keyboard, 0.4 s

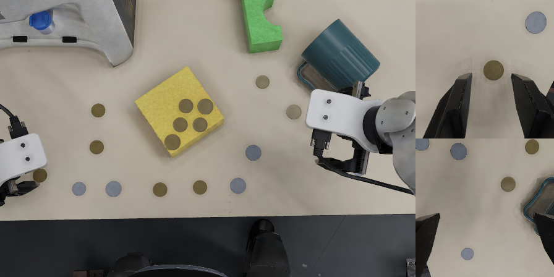R 166 754 134, -40 91 10, 22 -1 97, 84. L -271 819 84, 32 94 11, 36 -1 -93, 36. Camera 852, 0 99 16, 100 0 0

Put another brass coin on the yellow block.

R> d10 r3 s3 e1 j1 L> f9 s5 k1 e1 j3 x1
